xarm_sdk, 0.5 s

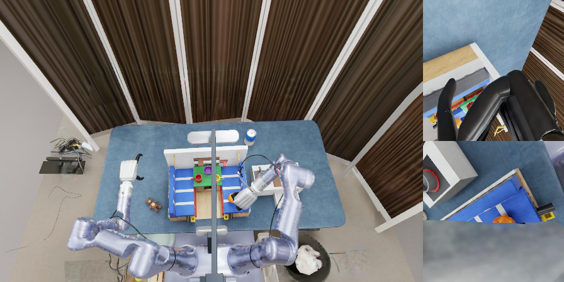R 284 -151 184, 32 -4 -95, -80 52 -30, 64, tips -22 83 135, -33 135 147, -31 77 88, -46 80 76, -61 81 63. L 446 352 225, 45 -56 -70, 85 2 52, 106, tips 27 66 137, 39 160 139, 32 81 73, 48 82 65, 64 82 55. Camera -92 9 1389, 51 -2 -86, -3 -100 0
right.set_servo_cartesian([284.1, -150.8, 184.0, -162.6, 7.9, -120.2])
right.set_gripper_position(516)
right.move_thumb(-21.9, 83.0, 134.5)
right.move_index(-32.8, 135.4, 146.8)
right.move_middle(-30.9, 77.4, 88.1)
right.move_ring(-46.2, 79.6, 75.6)
right.move_little(-61.1, 81.2, 63.4)
left.set_servo_cartesian([446.5, 352.1, 225.0, 143.2, 29.0, 71.6])
left.set_gripper_position(850)
left.move_thumb(27.4, 65.9, 137.5)
left.move_index(39.3, 160.5, 138.7)
left.move_middle(31.8, 81.4, 73.3)
left.move_ring(48.4, 82.0, 65.2)
left.move_little(64.3, 82.1, 55.4)

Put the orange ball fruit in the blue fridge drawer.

right.set_servo_cartesian([290.5, -130.7, 170.9, -165.2, 7.6, -118.5])
right.set_gripper_position(581)
right.move_thumb(-21.8, 83.5, 134.1)
right.move_index(-32.8, 134.7, 146.8)
right.move_middle(-30.8, 77.5, 88.0)
